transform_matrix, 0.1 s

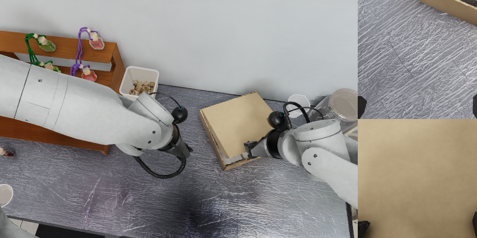R 385 -179 126, 36 19 -91, 48 -88 0, 81. L 340 59 140, 25 -18 -95, -58 -82 0, 82. Camera 106 9 815, 40 7 -91, 17 -99 0
right matrix: 0.800 0.479 0.362 0.385 0.438 -0.878 0.194 -0.179 0.411 0.003 -0.912 0.126; gripper: 0.081
left matrix: 0.779 -0.577 0.247 0.340 -0.549 -0.817 -0.176 0.059 0.303 0.002 -0.953 0.140; gripper: 0.082

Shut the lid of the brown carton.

right matrix: 0.816 0.471 0.335 0.376 0.437 -0.882 0.176 -0.183 0.378 0.003 -0.926 0.099; gripper: 0.082
left matrix: 0.779 -0.577 0.247 0.340 -0.549 -0.817 -0.176 0.059 0.304 0.002 -0.953 0.140
